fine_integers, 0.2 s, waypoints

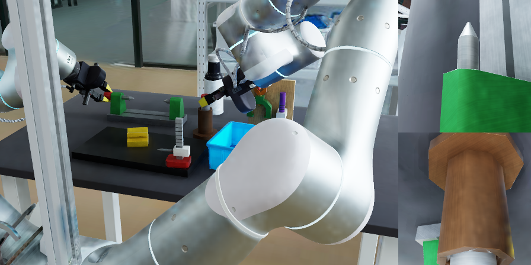R 701 -34 110, 22 79 -57, -96 27 1, 26. L 760 312 74, 67 -33 -66, -70 -2 -71, 26. Camera -563 -394 560, 88 27 -39, 29 -96 -1
70057,-3379,10958,-13735,18190,7224,2596,76026,31223,7395,-17248,19538,-10836,2588

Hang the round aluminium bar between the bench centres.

70066,-3273,13507,-13761,18154,7182,0,76041,31197,7410,-17247,19539,-10840,0
